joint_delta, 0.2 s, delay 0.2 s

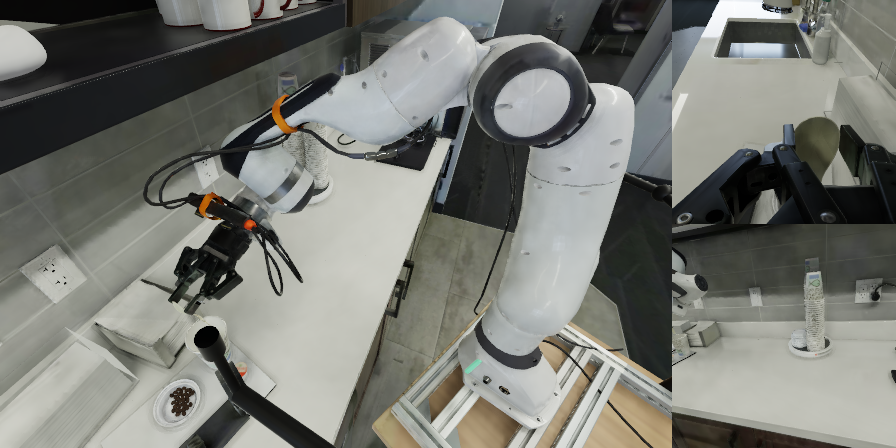R joints 7 15 28 -120 79 118 50, 390 513 276, -34 88 -33, 93 37 4, 34. Camera -32 501 758, 57 -47 -67, -63 -78 0

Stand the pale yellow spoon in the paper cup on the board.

R517543504546494517534467
